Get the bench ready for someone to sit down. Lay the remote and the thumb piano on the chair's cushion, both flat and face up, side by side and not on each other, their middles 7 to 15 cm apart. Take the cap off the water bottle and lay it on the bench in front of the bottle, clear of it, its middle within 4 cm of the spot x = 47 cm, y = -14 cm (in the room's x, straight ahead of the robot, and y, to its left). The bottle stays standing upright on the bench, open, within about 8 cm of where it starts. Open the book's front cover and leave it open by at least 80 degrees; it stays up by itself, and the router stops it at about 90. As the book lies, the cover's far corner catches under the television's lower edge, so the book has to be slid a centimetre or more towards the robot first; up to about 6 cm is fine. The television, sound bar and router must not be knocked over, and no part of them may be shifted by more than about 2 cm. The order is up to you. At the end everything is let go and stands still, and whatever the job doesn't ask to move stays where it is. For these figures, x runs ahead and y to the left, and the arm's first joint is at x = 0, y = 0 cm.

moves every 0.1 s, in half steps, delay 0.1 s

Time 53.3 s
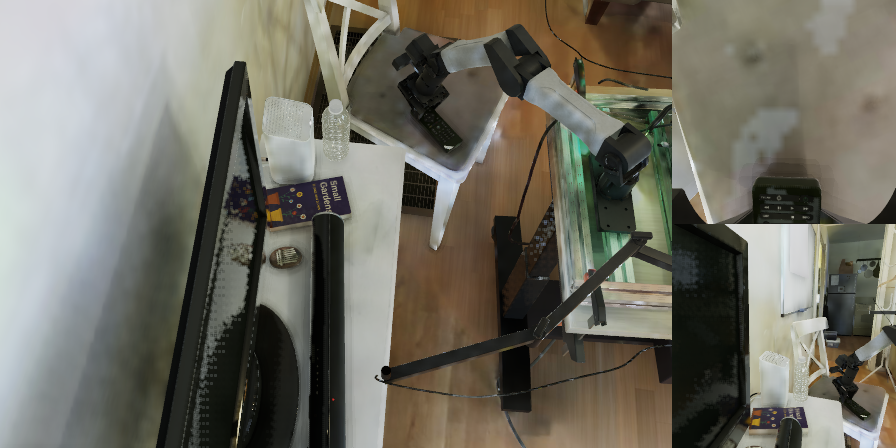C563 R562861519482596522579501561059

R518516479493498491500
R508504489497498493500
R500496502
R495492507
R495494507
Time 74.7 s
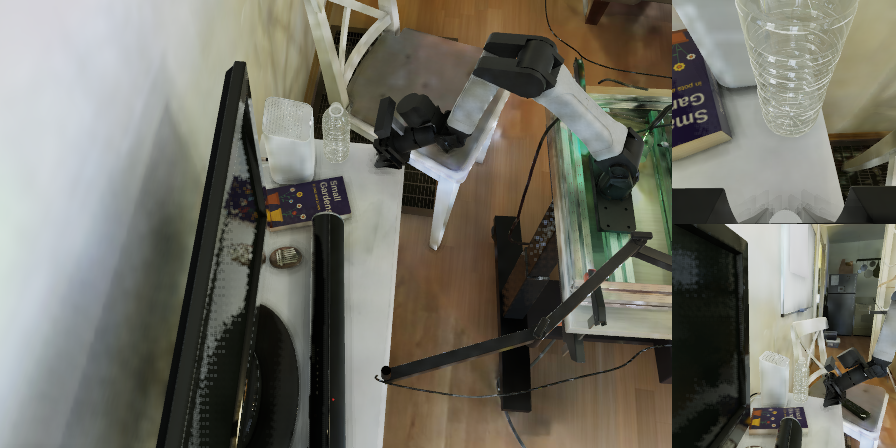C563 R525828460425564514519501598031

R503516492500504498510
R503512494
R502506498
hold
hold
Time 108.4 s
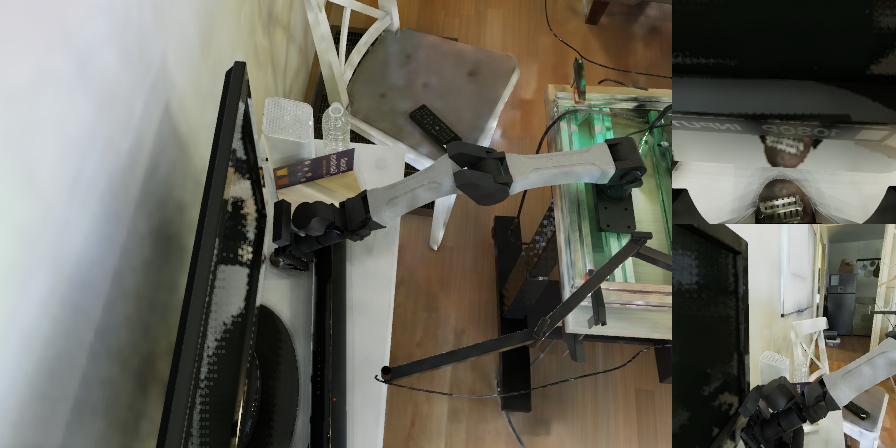C563 R470829397421562500500500600049

R496496499
R496496499
R496498499
R496498499
R496498499
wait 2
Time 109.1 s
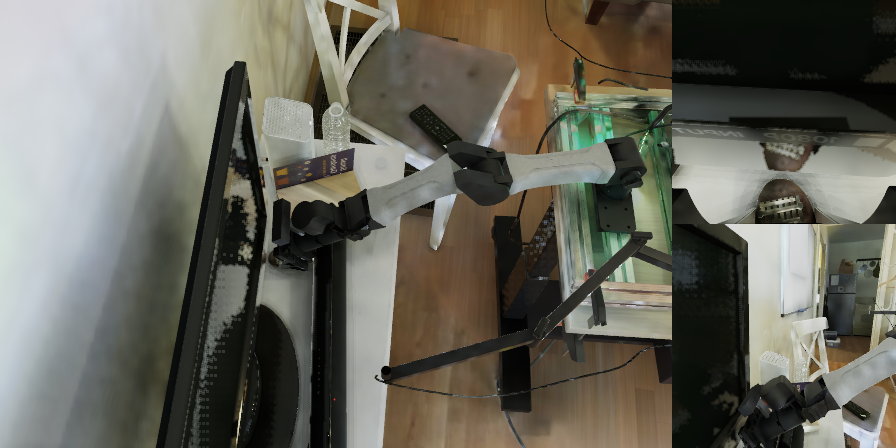C563 R469828397421561500500500600049

R502506500
R502506500
R502506500
R502506500
R502506500
R502500500
R502496500
R506488501501500496500
R508482499501500494500
R510472500501500492500
R512464500500500490500
R510450502500500490500
R506434499499500494500
R507414497
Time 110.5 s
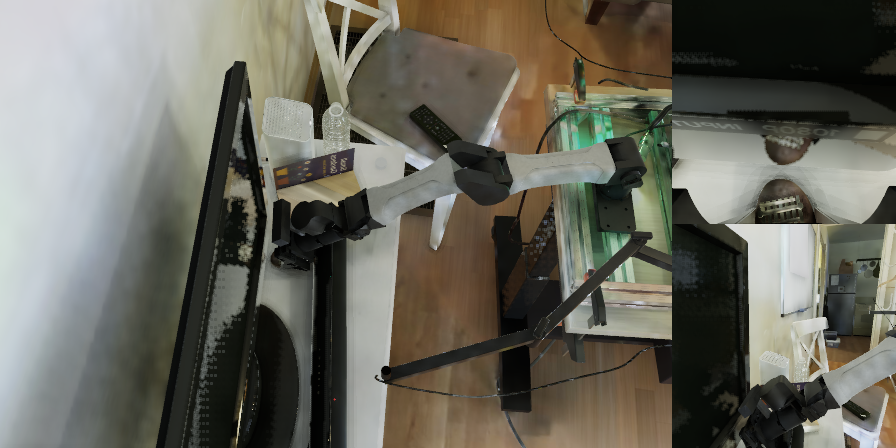C563 R471829397423564500500499600049

R505398497
R502382498
R503372496
R509370497
R515374496
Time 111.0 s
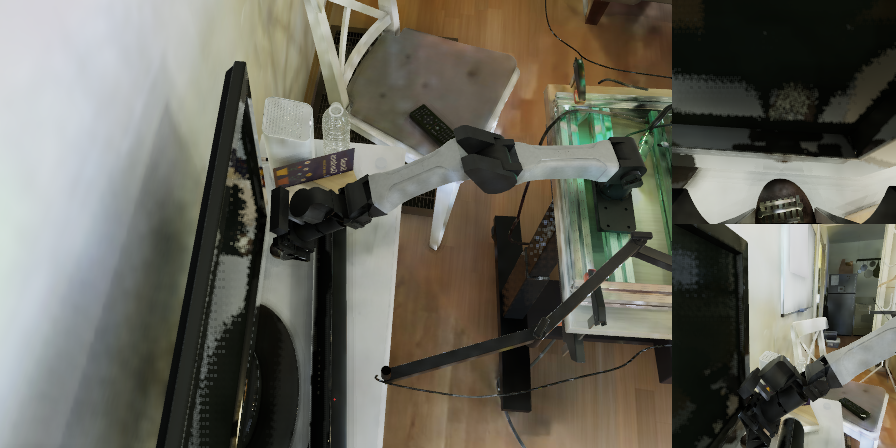C563 R471815397424564500500499600049

R516398499
R518420499
R520450501
R522474500501500492500
R522484502501500492500
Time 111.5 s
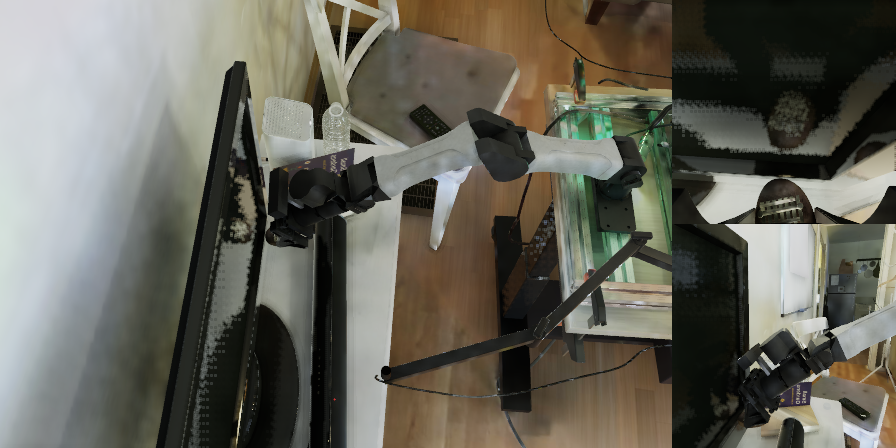C563 R471800397422562500500499600049

R518482501501500494500
R514478500
R512474500
R508470499
R502470498
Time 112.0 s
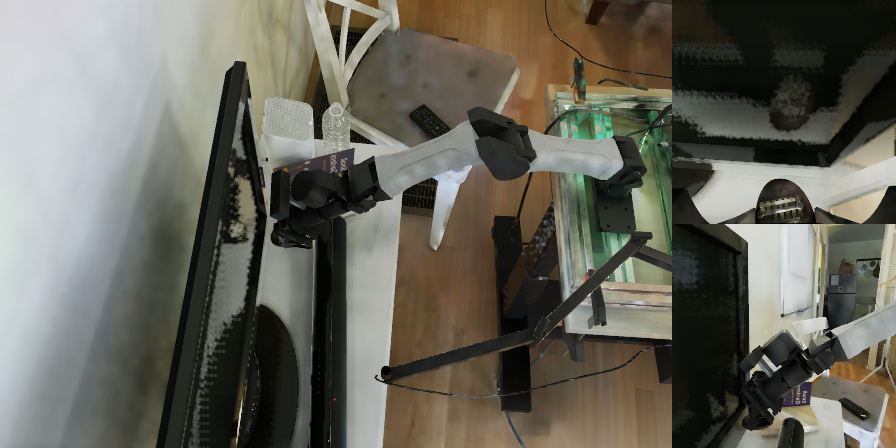C563 R474801397424565500500499600049

R498480498
R498494498
R502510498
R502514498
R502514498
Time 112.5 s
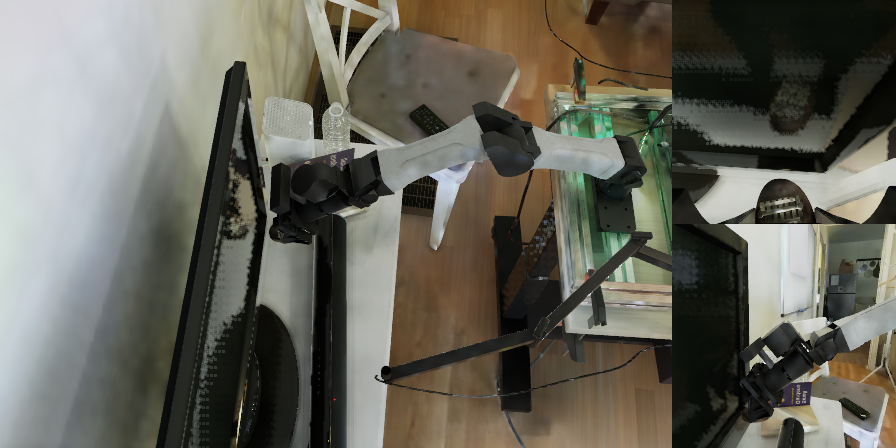C563 R473796397423564500500499600049

R502514498
R502514498
R502514498
R502512498
R502512498
R502512498
R502512498
R502512498
R502512500
R502510500
R502510500
R502510500
R539472508500502502500
R578432517499502504500
R612388524499504506500
R586312522496504526500
R555262525495506544500
R549262532494508550500
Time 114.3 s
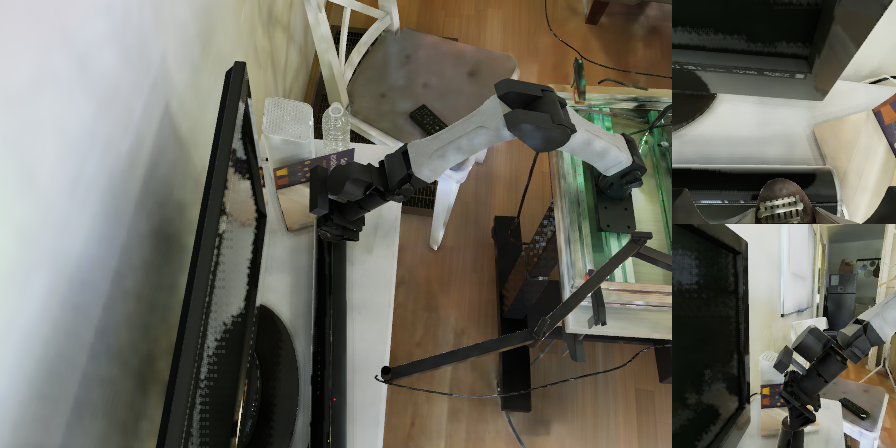C563 R500797400435576502499497600049

R563308563496516540500
R581360590497522530500
R586412630499532518500
R586440656500540514500
R579450665500544514500
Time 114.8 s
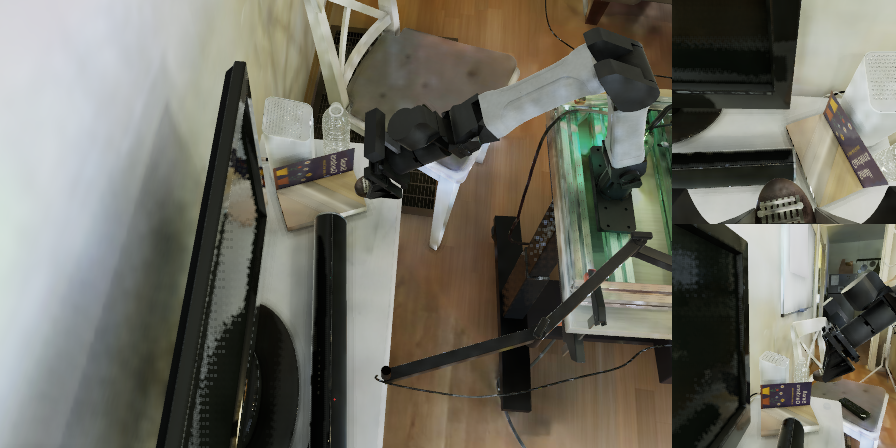C563 R521771416427567508510499599049

R577452662500544514500
R570446657503540519500
R566442657504538523500
R559452658506536525500
R553462661510534528500
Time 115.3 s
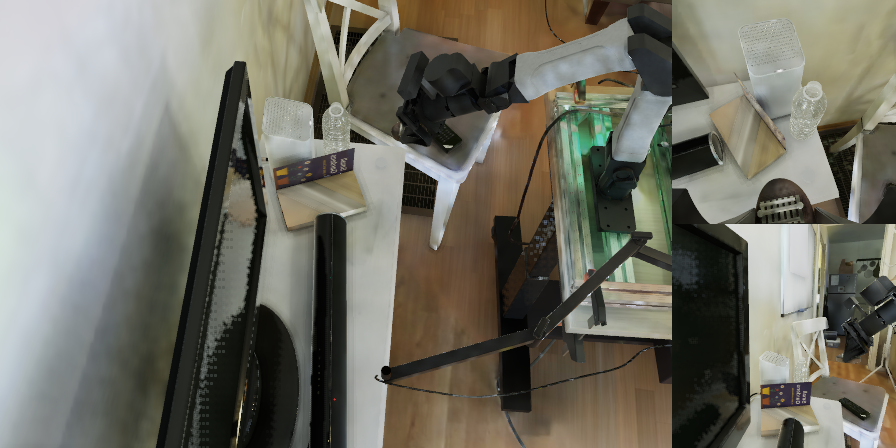C563 R538771444432568527536499593049

R546490655512530526500
R542510651514526527500
R537536644513524522500
R534562639513522520500
R537582634512522514500
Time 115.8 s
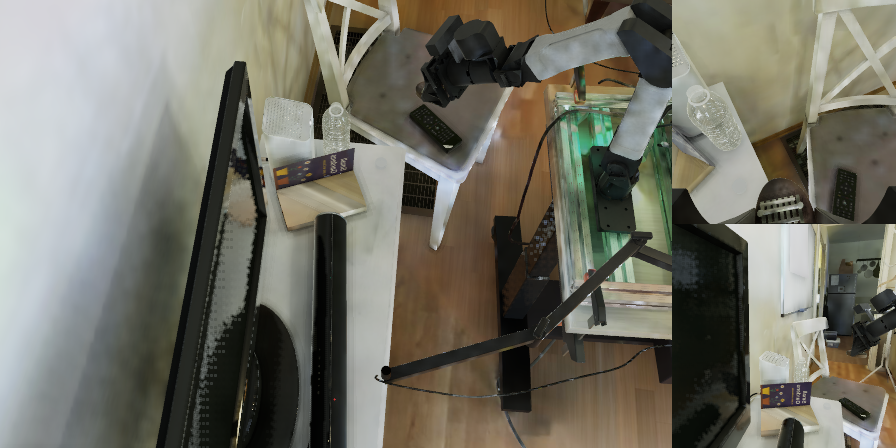C563 R553781477438563547560500580049

R540586630512522514500
R537578634514522514500
R534574639516522517500
R531570643516522517500
R524562654519522517500
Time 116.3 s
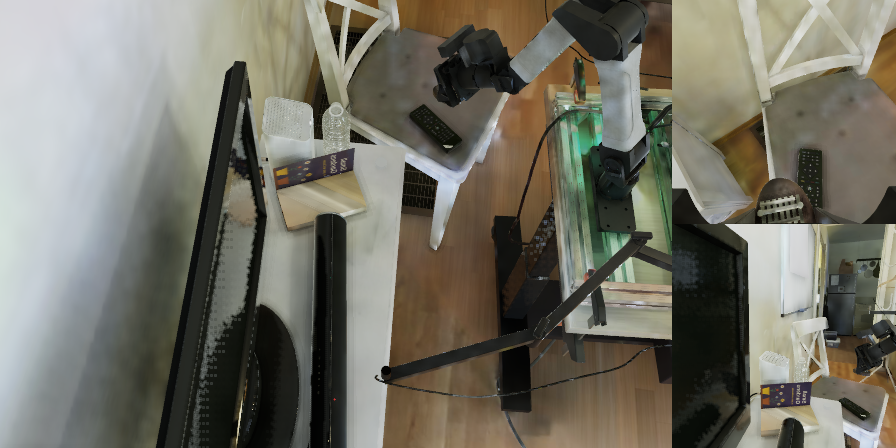C563 R567807494450568554573500568049

R517556655521522518500
R516560651524520516500
R519572635520518513500
R523584621516518511500
R523588607516516511500
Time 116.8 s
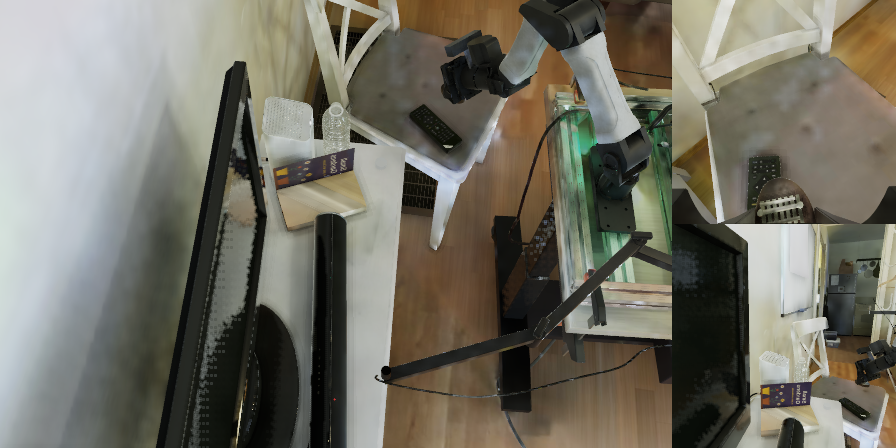C563 R576832516459567562583500555049

R522588601516514511500
R517578594518514511500
R514570589517512509500
R508548576517510509500
R503532567517508509500
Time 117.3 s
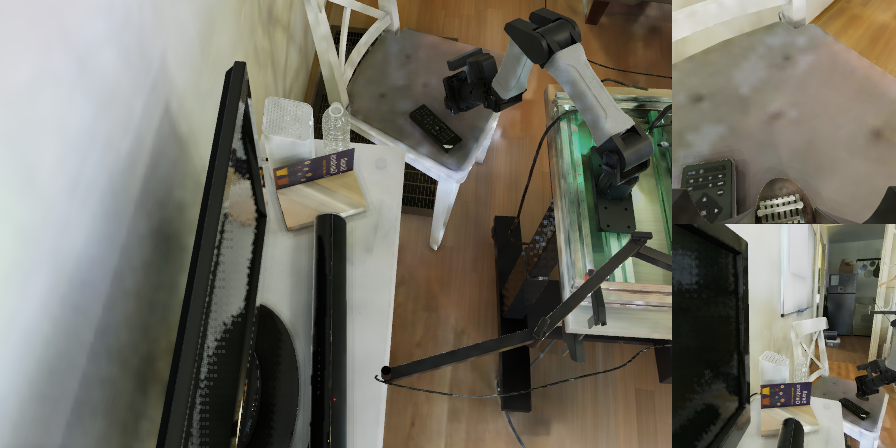C563 R582859527465567565588500548049

R501516555517506509500
R498508548515506508500
R499504544515504507500
R499502542515504507500
R501494541513504506500
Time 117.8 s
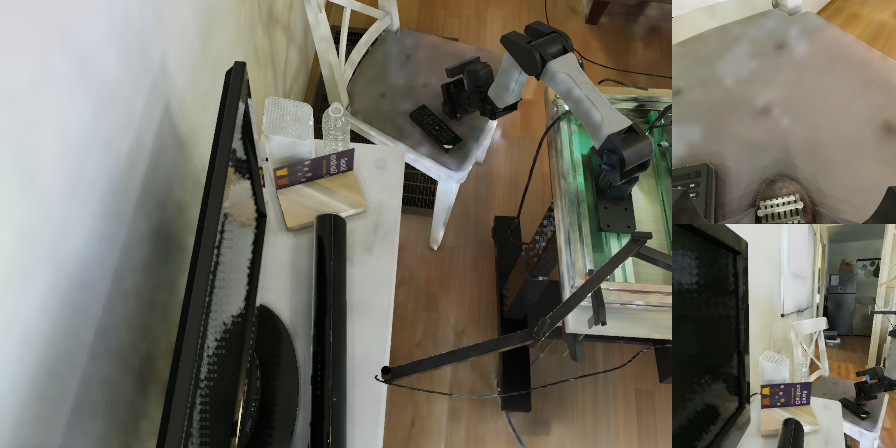C563 R582865529464565567588500547049

R505494531509504506500
R508494526508504503500
R508492526508504503500
R508492526508504503522
R508490526508504503522
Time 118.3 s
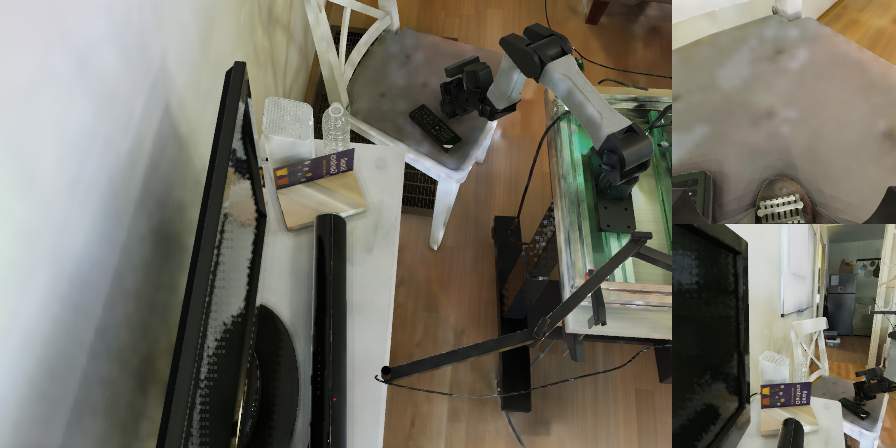C563 R581866531464563568588500547053

R507492521506504503514
R508498511
R503498507
R499494506
R497494506
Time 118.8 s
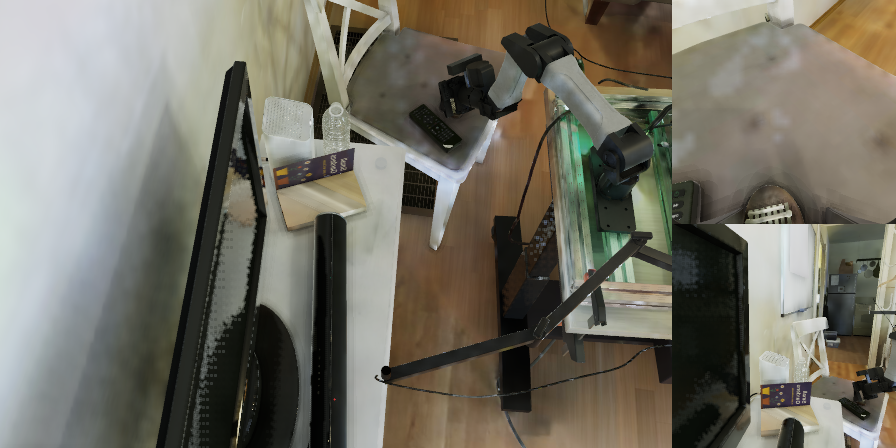C563 R583865533464561570589500546070

R497494504
R497494504
R497494504
R497496504
R497496504
R497496504
R497496504
R498496502
R498496502
R498496502
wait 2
R503476494496500497500
R506456487492500497500
R510430463481498491500
R510408449472496485500
R502388438466494482500
R496384426463492480500
R495400418465490480500
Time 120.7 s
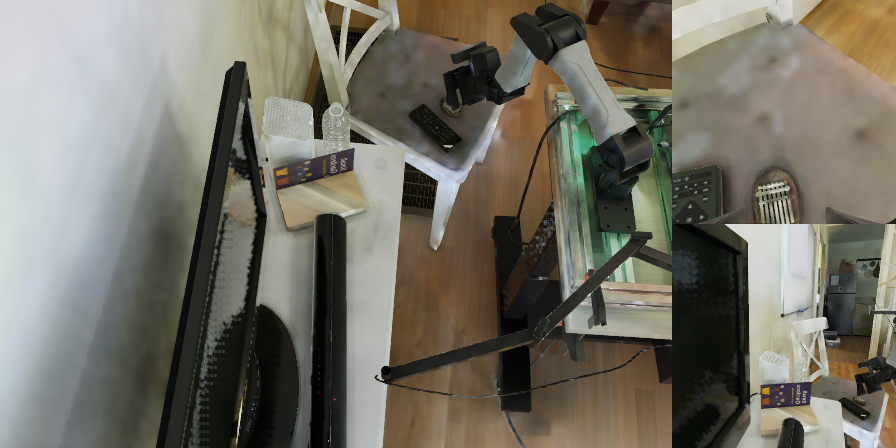C563 R585850528467570564589500546070

R492420410465490480500
R499450417468490483500
R506468426472492483500
R512488441478496486500
R512498449482496489500
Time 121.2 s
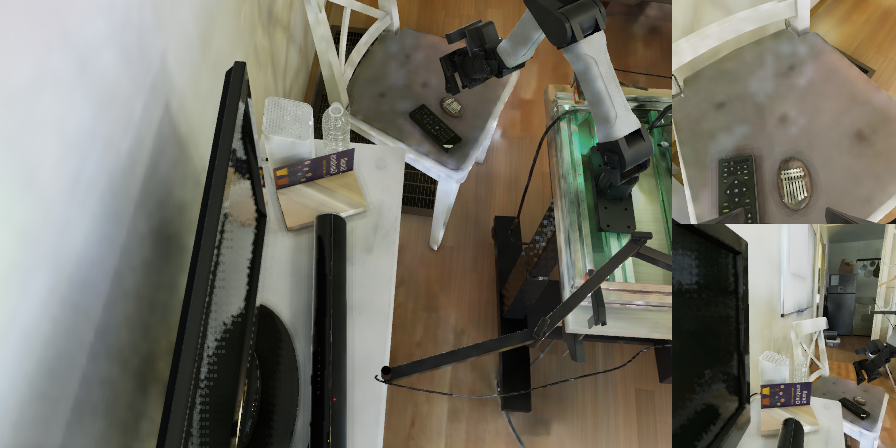C563 R581834522469578555587500550070

R509500455485498492500
R506498461487498494500
R504496464489498494500
R503494468491496494500
R500492476492498497500
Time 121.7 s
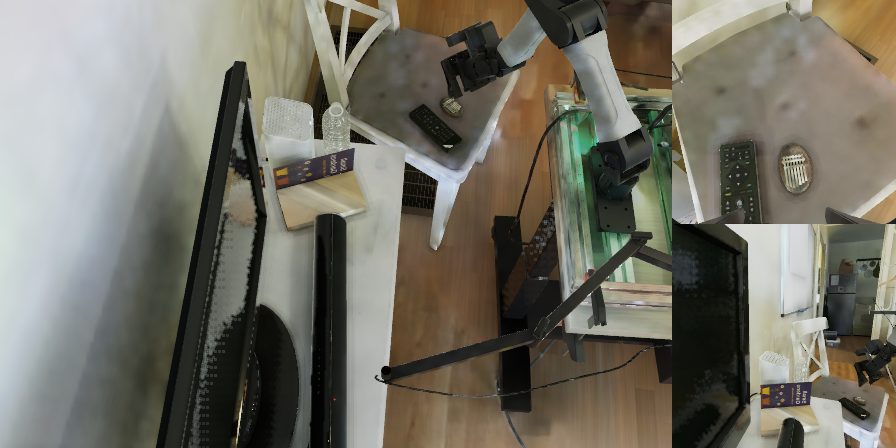C563 R583834518470581550586500551070

R500494486
R501498494
hold
hold
hold
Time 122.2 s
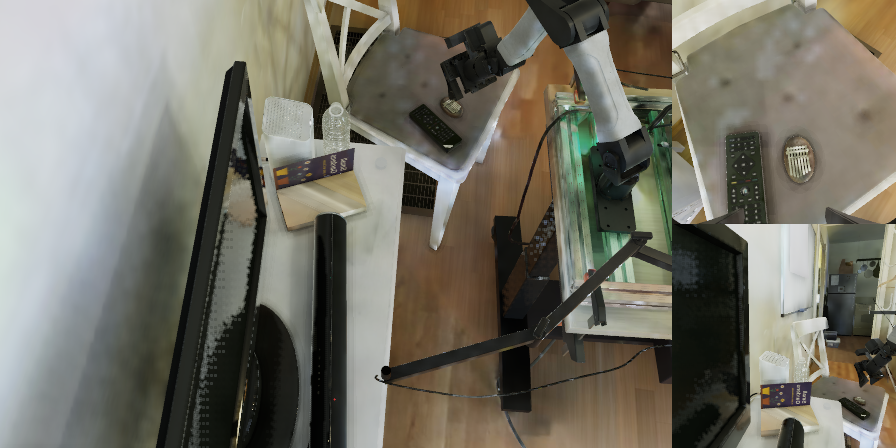C563 R583834516471582549586500551070

hold
hold
hold
hold
hold
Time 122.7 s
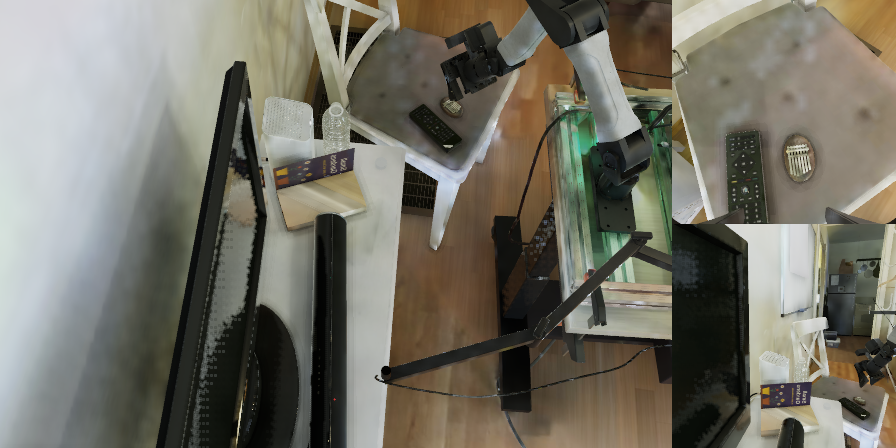C563 R583834516471583549586500551070

hold
hold
hold
hold
hold
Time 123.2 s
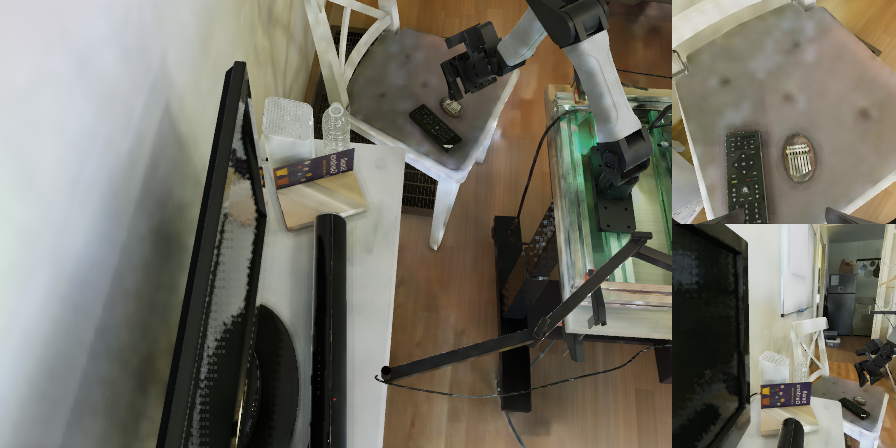C563 R583834516471583549586500551070

hold
hold
hold
hold
hold
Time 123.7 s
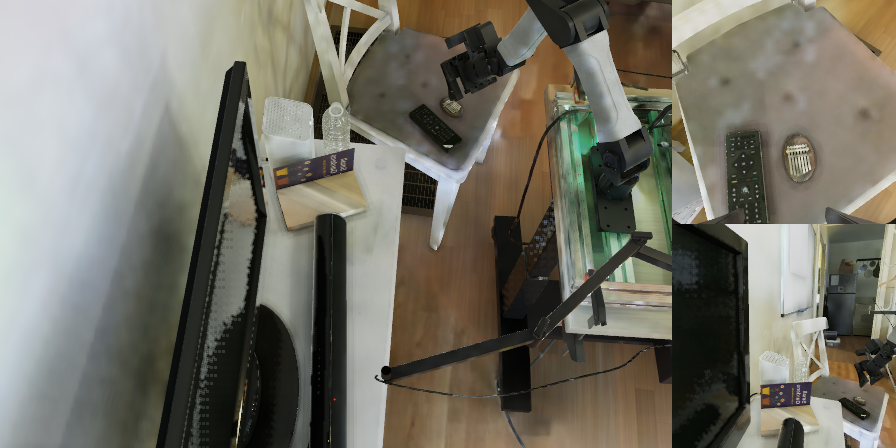C563 R583834516471583549586500551070

done
